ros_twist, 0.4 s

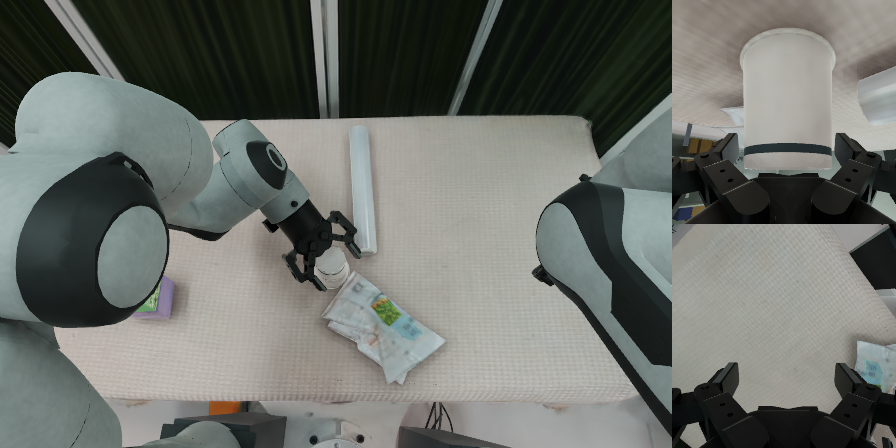R 353 -285 254, -1 0 -100, -80 59 1, 85. L 354 37 63, -54 -62 -57, 76 -65 -1, 85. Camera 119 19 871, 38 4 -92, 8 -100 -1

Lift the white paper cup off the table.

right_twist: {linear: {x: 0.026, y: 0.215, z: 0.022}, angular: {x: 0.25, y: -0.07, z: 0.42}}
right_gripper: {position: 0.085}
left_twist: {linear: {x: 0.000, y: -0.001, z: 0.001}, angular: {x: -0.02, y: -0.02, z: 0.01}}
left_gripper: {position: 0.051}
